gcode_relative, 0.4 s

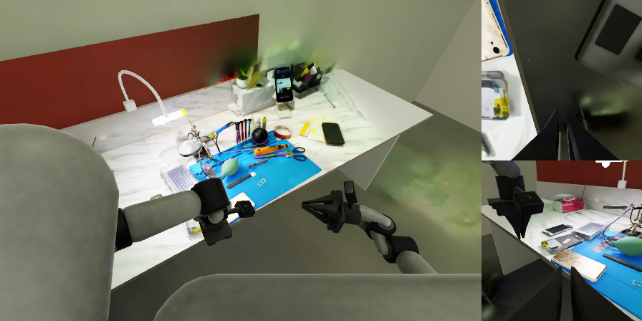R 433 -122 161, 22 98 -1, 98 -22 0, 7. L 370 127 96, 2 -3 -100, -92 -40 -1, 7. Base. Camera 63 59 721, 70 0 -72, 0 -100 0

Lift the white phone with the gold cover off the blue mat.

T1 G91 G1 X0.0 Y0.0 Z0.0 A0.0 B0.0 C0.0 S8.4
T2 G91 G1 X0.0 Y0.0 Z0.0 A0.0 B0.0 C0.0 S7.1
M100 (base) 15.9 -12.2 1.1
